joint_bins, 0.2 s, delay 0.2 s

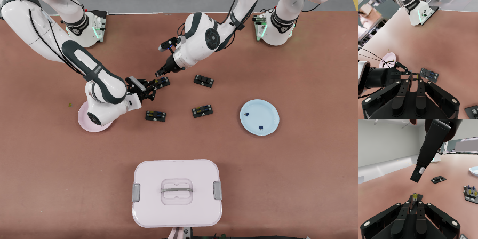R joints -3 41 32 -114 41 113 -136, 332 -118 83, -70 57 -43, 66 74 -10, 16. L joints -44 25 -18 -117 -59 161 132, 316 -89 145, -11 -61 -79, -70 61 -37, 18. Camera 869 28 1034, -35 -3 -94, -1 100 -2

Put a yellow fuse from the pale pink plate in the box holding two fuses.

128 129 128 129 127 128 128 0 128 128 128 128 128 128 128 52
